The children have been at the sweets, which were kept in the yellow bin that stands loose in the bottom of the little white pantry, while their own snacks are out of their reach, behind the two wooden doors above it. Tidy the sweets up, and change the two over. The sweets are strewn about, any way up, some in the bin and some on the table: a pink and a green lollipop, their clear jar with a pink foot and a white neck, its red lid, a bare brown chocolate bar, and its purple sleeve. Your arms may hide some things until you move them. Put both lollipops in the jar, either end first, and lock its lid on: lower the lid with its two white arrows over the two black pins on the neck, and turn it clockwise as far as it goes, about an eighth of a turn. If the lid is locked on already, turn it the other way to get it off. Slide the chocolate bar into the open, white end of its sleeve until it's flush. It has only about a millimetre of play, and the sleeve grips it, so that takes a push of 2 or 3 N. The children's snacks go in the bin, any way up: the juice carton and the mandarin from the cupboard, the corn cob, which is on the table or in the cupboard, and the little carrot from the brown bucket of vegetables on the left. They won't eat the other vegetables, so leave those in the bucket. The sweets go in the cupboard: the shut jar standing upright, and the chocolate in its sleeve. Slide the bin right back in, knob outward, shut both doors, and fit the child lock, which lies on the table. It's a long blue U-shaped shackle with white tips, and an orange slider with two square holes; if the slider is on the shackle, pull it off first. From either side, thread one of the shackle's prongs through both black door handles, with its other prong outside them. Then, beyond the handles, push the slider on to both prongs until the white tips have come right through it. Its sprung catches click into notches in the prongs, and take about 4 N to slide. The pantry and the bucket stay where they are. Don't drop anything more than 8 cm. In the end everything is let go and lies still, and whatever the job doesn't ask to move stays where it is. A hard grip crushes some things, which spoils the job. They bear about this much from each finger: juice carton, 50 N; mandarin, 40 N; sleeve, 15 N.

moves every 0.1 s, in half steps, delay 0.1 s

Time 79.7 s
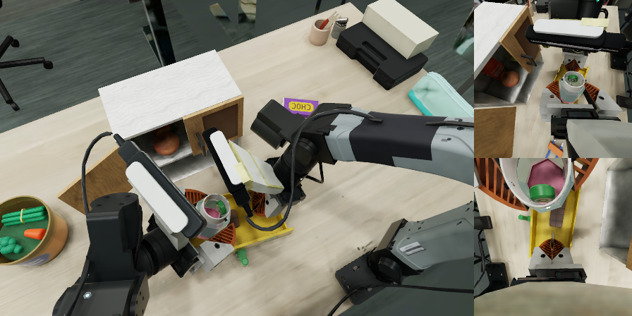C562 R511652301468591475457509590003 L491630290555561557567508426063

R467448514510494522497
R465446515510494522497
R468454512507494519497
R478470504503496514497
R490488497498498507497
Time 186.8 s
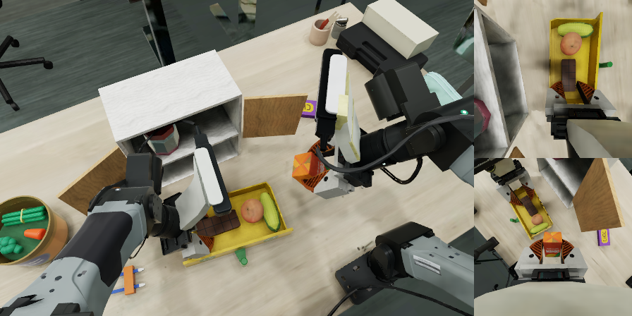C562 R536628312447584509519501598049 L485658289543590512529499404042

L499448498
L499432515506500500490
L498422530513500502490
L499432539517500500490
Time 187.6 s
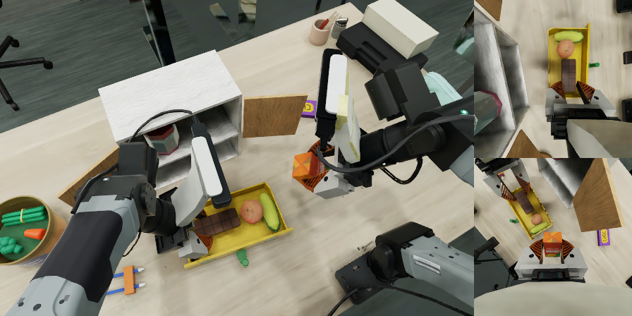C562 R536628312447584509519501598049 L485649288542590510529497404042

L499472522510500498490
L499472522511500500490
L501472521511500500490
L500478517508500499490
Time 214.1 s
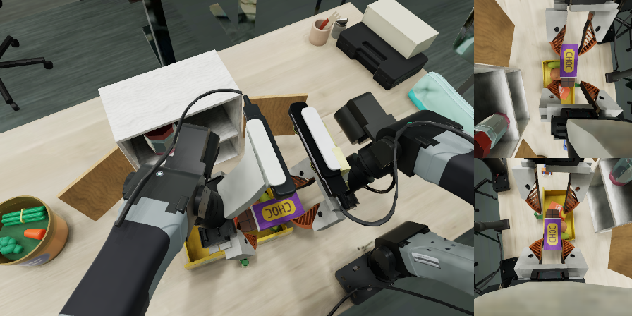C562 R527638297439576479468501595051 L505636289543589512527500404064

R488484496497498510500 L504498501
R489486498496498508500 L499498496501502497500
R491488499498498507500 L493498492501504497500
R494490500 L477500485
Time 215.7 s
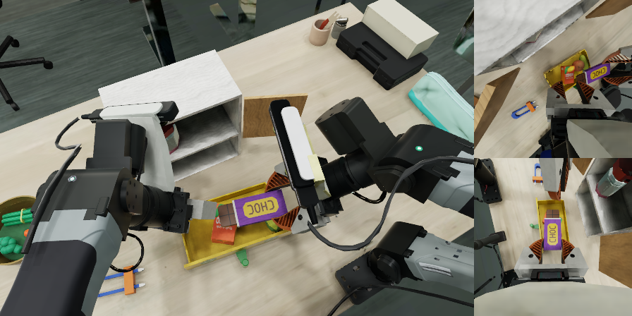C562 R516630295439579495481492598051 L478629294531592525595468498036

R465452532525582499500 L434462541483354487492
R466448534529586511500 L433466544484360485489
R464440535533586520500 L432470546483366483492
R465446528534580524500 L435482543482386481491
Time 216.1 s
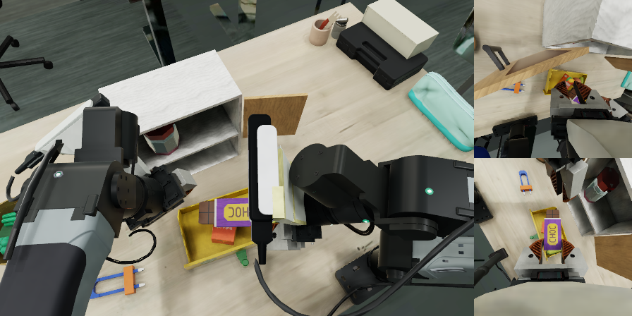C562 R507624289441578518504480598051 L469624299519593532571465560021

R466448523535576526500 L438498535480404480495
R472458517529556521500 L451502529486434486500
R474462511522540520500 L462498524493456492500
R486466520517530517500 L482494515499476498500
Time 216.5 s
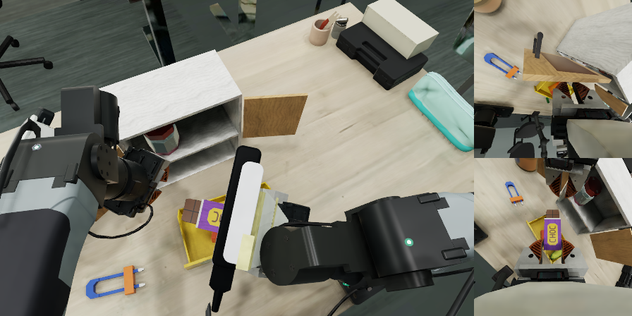C562 R502622284444573538522469592051 L462625302516594530539467586016

R494468524512522517500 L493494509501486502500
R498470529512520515500 L511496500501492504500
R499472526511516513500 L525496493502494506500
R497474522509514512500 L532496488502496506500
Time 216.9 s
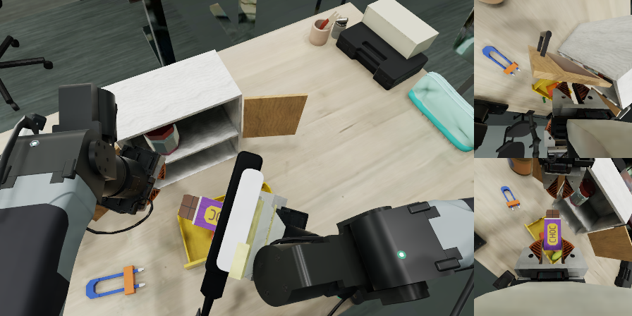C562 R501622285444572542527468591051 L464625302515594529534467588016

R497474520509512512500 L531496485502498506500
R498476518508510510500 L514498486504498505500
R499480515507508508500 L507500489502498506500
R500486511504506505500 L499500492502498506500
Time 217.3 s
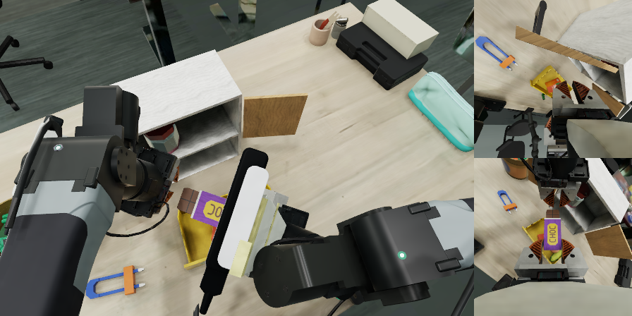C562 R501620286443568546531466589051 L468625301516594529535467588016

R500490506 L498500494502498506500
R501494502 L494500496502498506500
L494500496503498508500
L494500496503500508500
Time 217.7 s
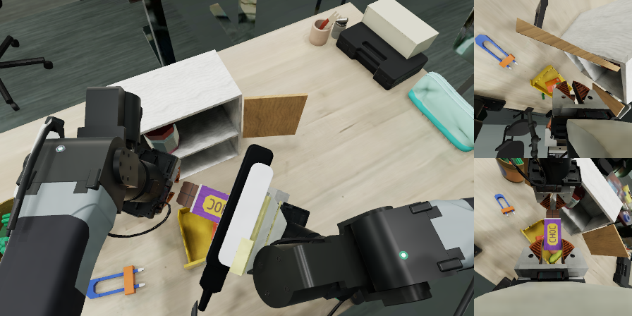C562 R501618287443567548533466588051 L469625300515594529534467588016

L494500496502500506500
L494498496
L495498498
hold
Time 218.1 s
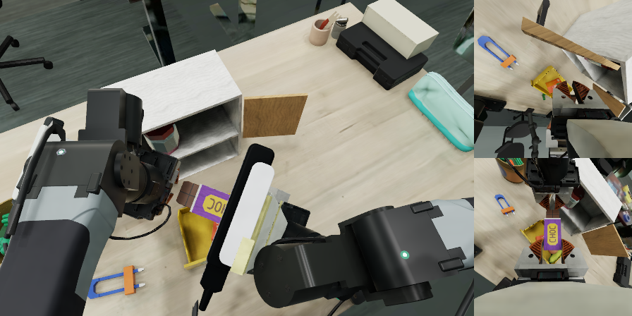C562 R501618287443567548534466588051 L468624300513594530535467588016

hold
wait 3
L503500501
L504500501502500499500
L506500500
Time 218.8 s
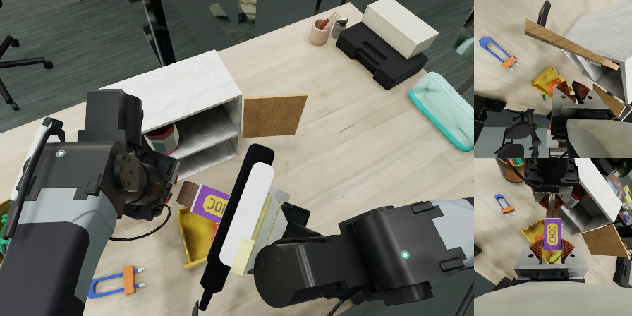C562 R501618287443567548533466588051 L468624300513594531535467588016

L510500498
L514498497
L516498496
L515498495
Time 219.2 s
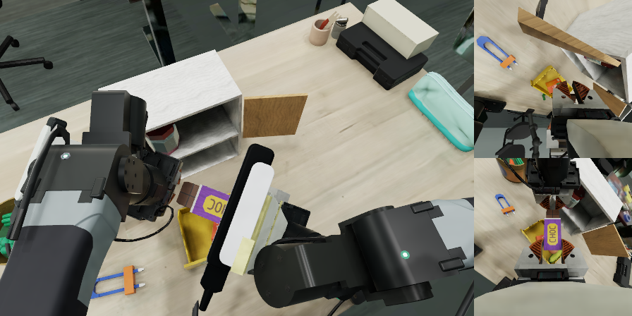C562 R501618287443567547533466588051 L470624300513594531536467587016

L515498495
R498498501 L521500492
R496496501501500504500 L528500490
R494494500 L535500485497500492500
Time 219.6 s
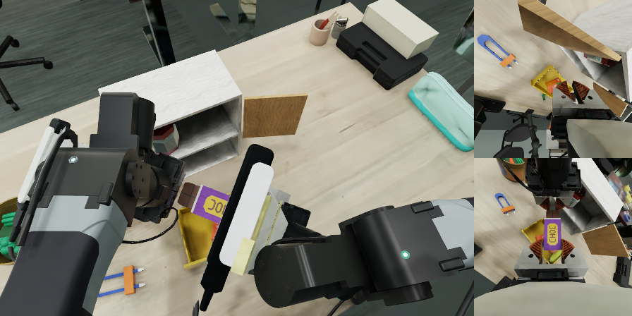C562 R501618287443567547533466588051 L471624299511594531536467587016

R492494501 L538500486497500491500
R492492501502500506500 L541502485497502491500
R490492502500502506500 L545502484497502491500
R490492502500502506500 L545502484496504489500
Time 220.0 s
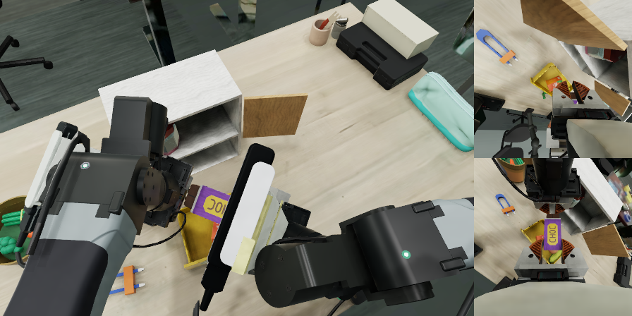C562 R501618287443567547533466588051 L474624297510594531536467587016

R490492502500502506500 L543502484496504489500
R492492501 L538502486496504489500
R492492501 L534502488497504491500
R492492501 L530502489496504489500
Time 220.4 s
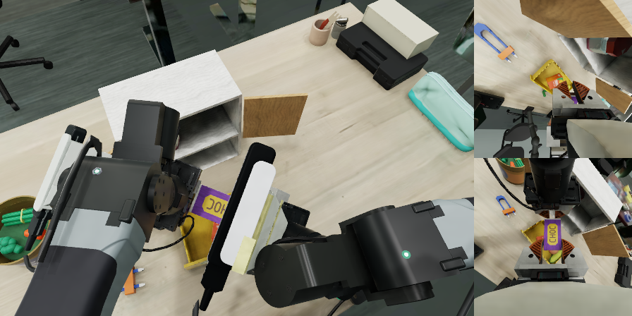C562 R501618287442567547534467588051 L476624296510594531536467587016

R492492503 L533502490496504489500
R492492503 L533502490496504489500
R492492503 L533502490496506489500
R492492503 L533502490495506487500
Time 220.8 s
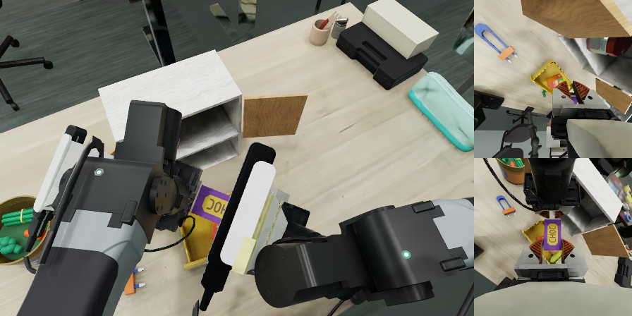C562 R501618287442567547534467588051 L476624296509594532536467588016

R492494503 L531502491495506487500
R494494502 L531502491495506487500
R494494502 L531502491495506487500
R494494502 L531502491495506487500
R494494502 L531502491495506487500
R494494502 L531502491495506487500
R494494502 L531502491495506487500
R494494502 L531502491495506487500
R494494502 L531502491495506487500
R494494502 L531502491495506487500
R494494502 L533502490495506487500
R492492503 L533502490495506487500
R492492503502502506500 L535502490495508485500
R490490502502502506500 L536502489495508485500
R490490502502502506500 L536502489495508485500
R491490503 L536502489495508485500
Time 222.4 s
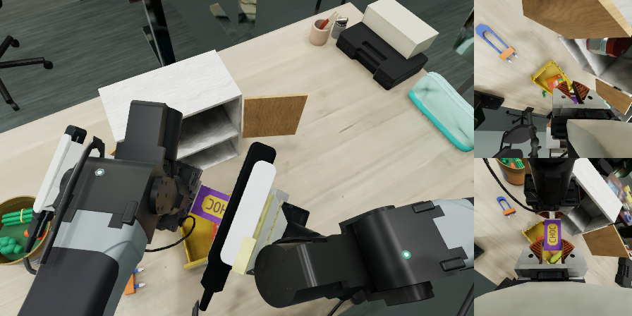C562 R500618287442566547534467588051 L476624296509594532535467588016

R492490503 L538502488495508485500
R492492503 L538502488495508485500
R492492503 L538502488495508485500
R492492503 L538502488494508483500
R492492503 L538502488494508483500
R492492503 L538502488494508483500
R492492503 L538502488494508483500
R492492503 L538502488494508483500
R492492503 L538502488494508483500
R492492503 L538502488494508483500
R492492503 L538502488494508483500
R492492503 L538502488494508483500
R492492503 L538502488494508483500
R492492503 L533502490495510485500
R492492503 L528502494495510487500
R492492503 L513502500496510489500
R492492503 L499502504498508488500
R492492503 L481502507497508491500
R497494503 L466502506494504496500
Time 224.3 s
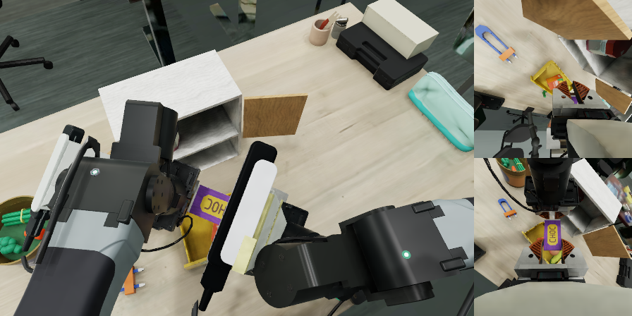C562 R499617287440565547535469588051 L475624297511594532536466587016

R501498504 L444504486490500502500
R503502503 L425504470488496507500
R507510512492516503500 L397502446488490513505
R509520520484532508500 L379496425487488517505
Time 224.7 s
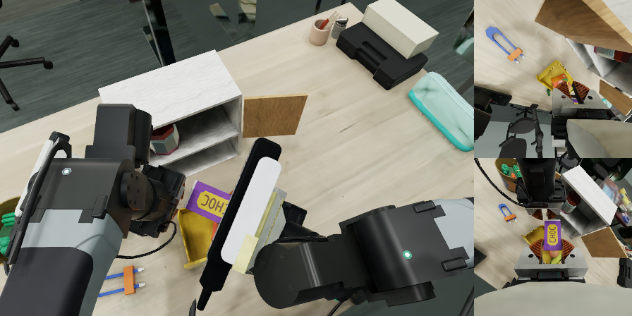C562 R498615288439562549538469587051 L468625291514596525534472590019

R511532536473558518500 L366494406488486519507
R514542550465580526500 L359494400487486522500
R511550564462590531500 L349500408485486523507
R506552570464592535500 L341502413481486524505
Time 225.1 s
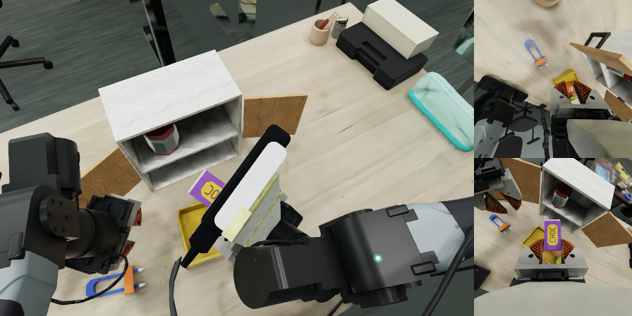C562 R499620293451564559567484573051 L449624275508598519523479595028

R497544569472572529500 L333506438475484520508
R490536567480552520500 L326504459472484517506
R487526562489528510500 L321504506474484511507
R488522553494512500500 L322504531476486511505
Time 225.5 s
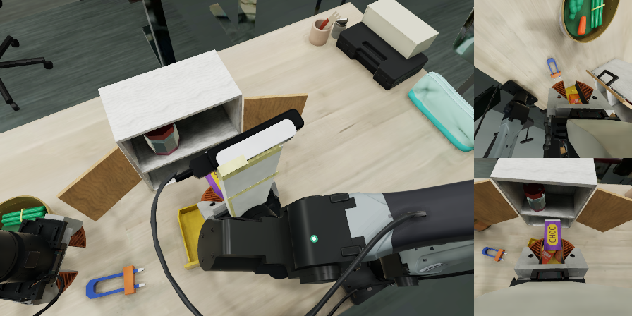C562 R495625306463564567589503546051 L423625271505599509510491599039

R498524537495502491500 L338510551480488509506
R504526524495498487500 L347514560483488511500
R505522509496496489500 L374526552488490513500
R505520502497496491500 L392538543493492515500
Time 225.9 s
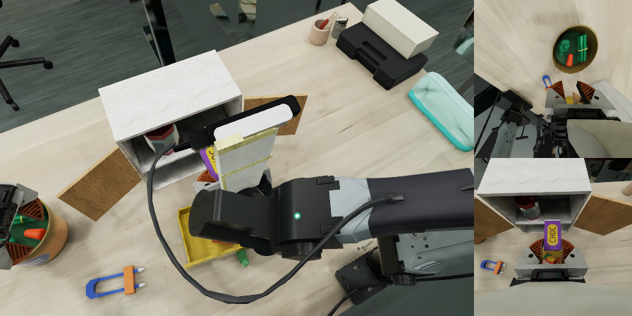C562 R495626310465564568590502544051 L406628283505600504507495600043

R504518499495496491500 L423548515492492514500
R506518498495496491500 L437554502494494513500
R506518498495496491500 L455546480489494510500
R508518499495496491500 L472546463482494504500
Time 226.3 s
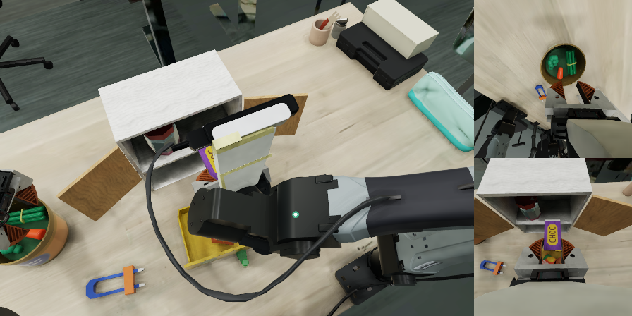C562 R495626310465565568590503544051 L401634288503600507507493600043

R508518499497498491500 L472536463482494504500
R506514498497498492500 L468526469485494505500
R504510499 L464522473488494507500
L464522473488494507500
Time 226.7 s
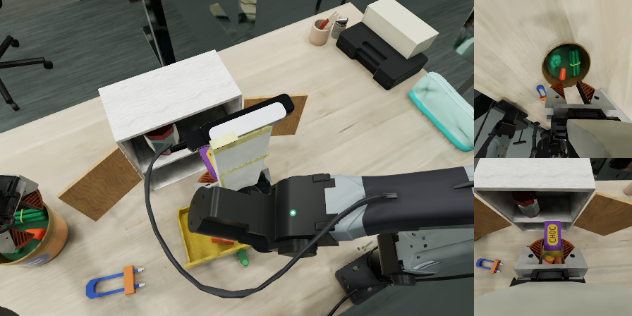C562 R495628310466567566589500546051 L402636287504600505506495600043

L464522473488494507500
L464522473488494507500
L470520475489494506500
L479512482491498505500
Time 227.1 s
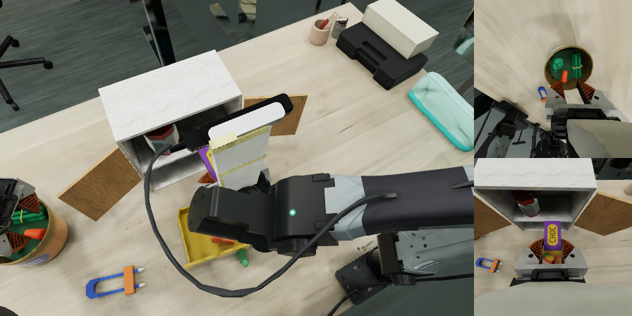C562 R495628310466567566589500546051 L399638285502600502504498600043

L490504491495500504500
L497502497
L500500500
hold
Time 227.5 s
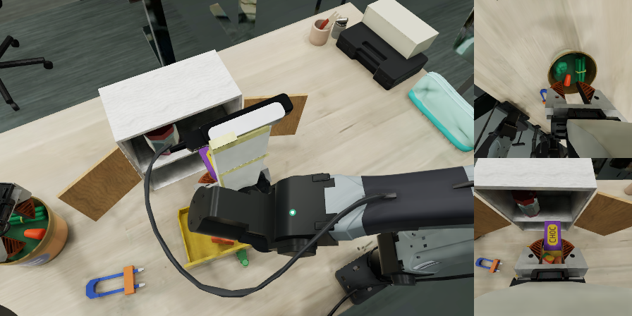C562 R495628310466567566589500546051 L398638283501600499504501600043

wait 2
R496498506501498502500
R487498511501498504500
R477498525504496505500
R473502536503494503500
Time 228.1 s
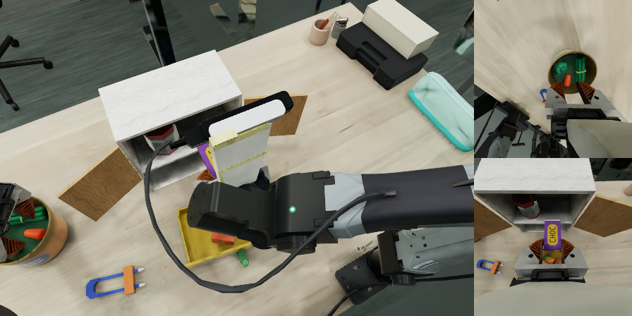C562 R494626312464565567589503545051 L398638283501600499504501600043

R473512548504494499500
R470520553504494494500
R469520554504494494500
R467518555504492494500
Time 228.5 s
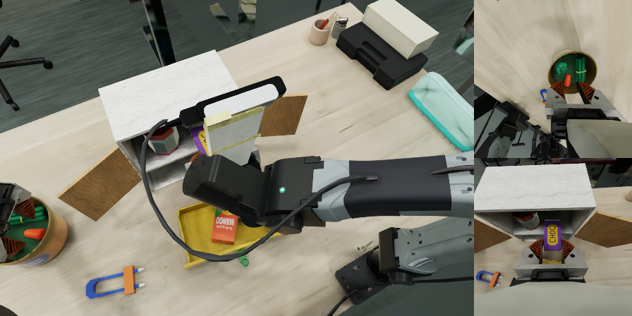C562 R490629323465563569590502544051 L398638283501600499504501600043

R464508554504494499500
R463502552502494499500
R464502543
R467502538
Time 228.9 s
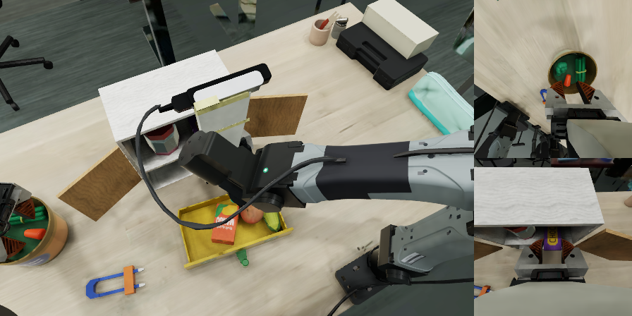C562 R487631333466562570590500544051 L398638283501600499504501600043

R471504525501494502500
R474506516
R477506508
R479506506499498504500
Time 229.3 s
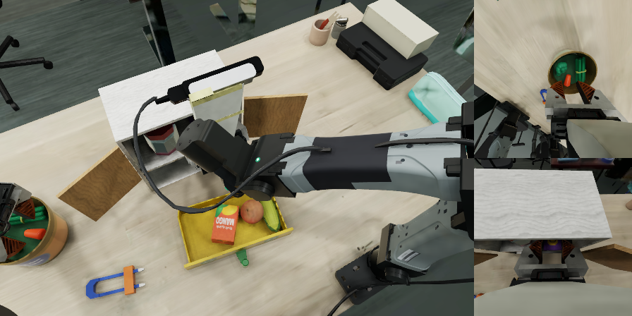C562 R486633335466562570590499544051 L398638283501600499504501600043

R482504504
R485506501499498503500
R485500501
R485498501
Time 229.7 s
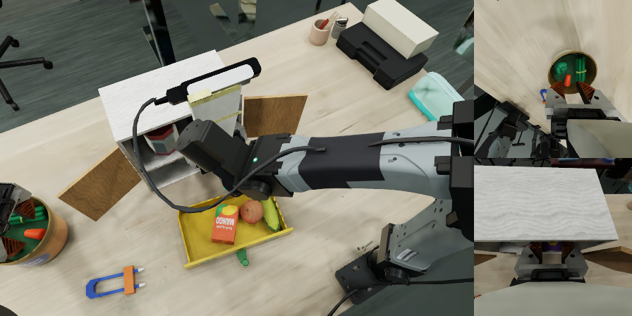C562 R485634336466562570590499544051 L398638283501600499504501600043

R485500501
R485500501
R487498500
R491498499
R493498498
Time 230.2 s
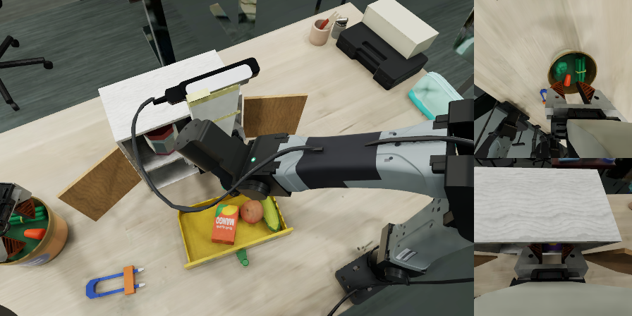C562 R484634336465562570589500545051 L398638283501600499504501600043

R496498499
hold
hold
hold
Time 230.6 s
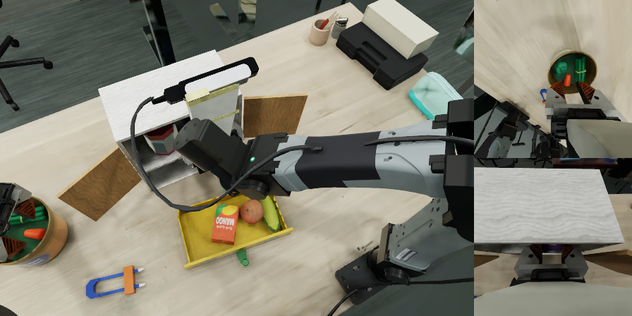C562 R484634336464562570589500545051 L398638283501600499504501600043

hold
R501500502500500500524
R501500502500500500524
R502500499499500498513
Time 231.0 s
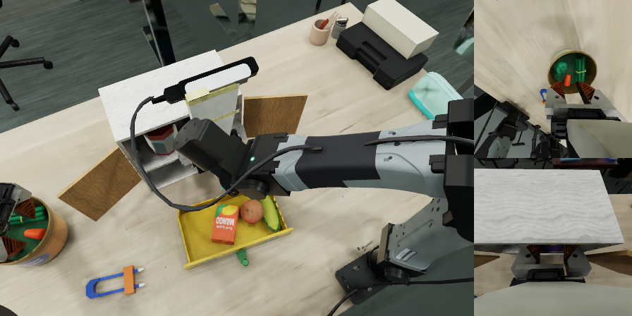C562 R483633336464562570589501545073 L398638283501600499504501600043

hold
hold
R504504499
R507504495
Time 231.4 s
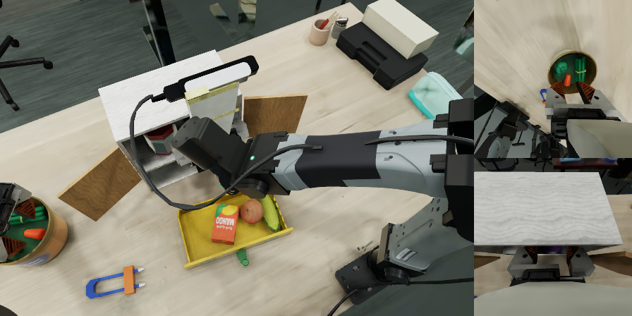C562 R483633336464562570589501545074 L398638283501600499504501600043

R508504493
R513500484499502498500
R519498476
R529492464
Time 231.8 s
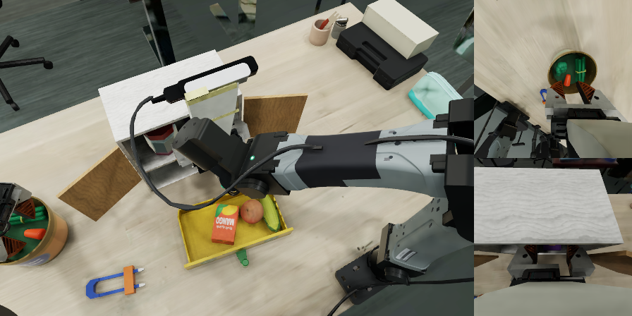C562 R484634335466564569589499545074 L398638283501600499504501600043

R533484450501506504500
R538480441502506506500
R540480445502506506500
R535486455502506506500
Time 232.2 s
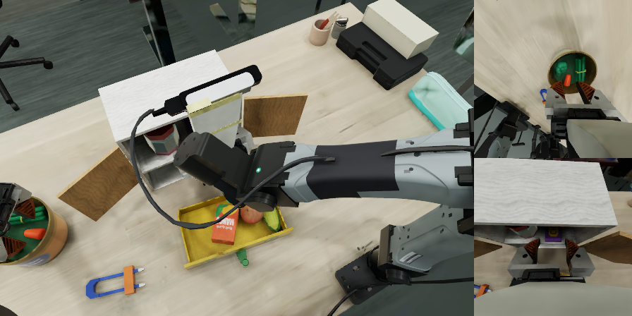C562 R487632326465564569589499546074 L398638283501600499504501600043

R528490466502504506500
R525494480502504506500
R524498489
R523500492
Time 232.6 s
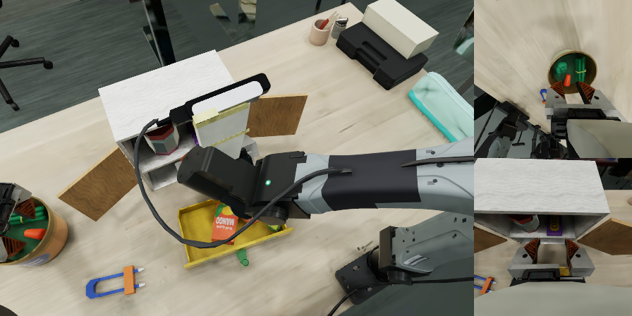C562 R488631324464563569589500546074 L398638283501600499504501600043

R521500492
R521500492
R519500493
R513498495
